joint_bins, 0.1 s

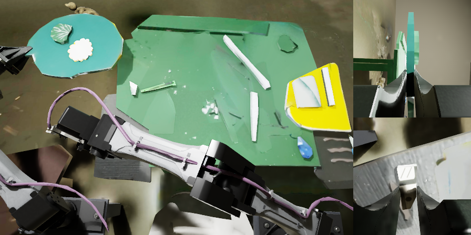R joints 70 146 126 -44 -2 -6, 191 218 -2, 11 41 -90, 97 -24 1, 23. L joints 42 150 87 55 77 -83, 479 507 41, 81 -58 -3, 4 0 100, 9. Camera 57 -5 714, 31 4 -95, 5 -100 -3

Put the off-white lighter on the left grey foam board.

128 128 129 127 129 128 55 128 128 128 128 128 128 0
